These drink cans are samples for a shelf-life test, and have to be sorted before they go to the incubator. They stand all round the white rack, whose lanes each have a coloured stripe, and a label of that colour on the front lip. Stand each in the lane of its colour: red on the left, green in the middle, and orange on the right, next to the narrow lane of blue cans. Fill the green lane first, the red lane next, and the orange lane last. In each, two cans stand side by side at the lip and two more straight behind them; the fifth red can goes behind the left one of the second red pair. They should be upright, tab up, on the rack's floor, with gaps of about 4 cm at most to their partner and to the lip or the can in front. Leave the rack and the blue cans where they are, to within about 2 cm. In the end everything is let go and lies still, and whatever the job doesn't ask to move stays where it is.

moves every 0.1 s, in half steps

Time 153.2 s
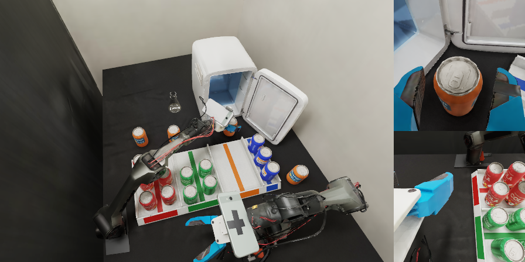C556 R498678264419557485480498598088 L553720413559557557570499428074

L499542506496498505500
L498536501498500507460
L497532500496500505460
L496530498496500505469
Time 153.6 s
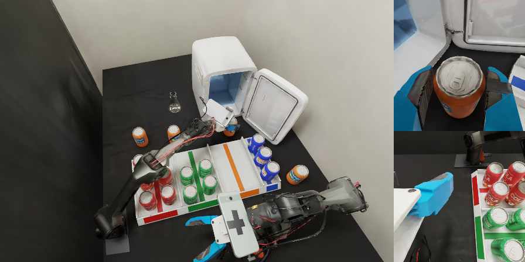C556 R498678264419557485480498598088 L554721414559557557570500428055

L495530496496500505474
L503484500503500500474
L511440504508500494474
L512438493506502495490
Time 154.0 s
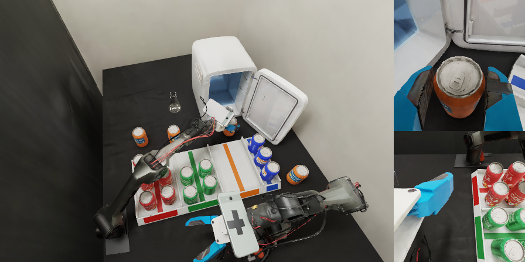C556 R498678264419557485480498598088 L553721414558558557570500428055

L512438486505502494490
L515436483507502492490
L515434481507504492490
L517432482507504492490
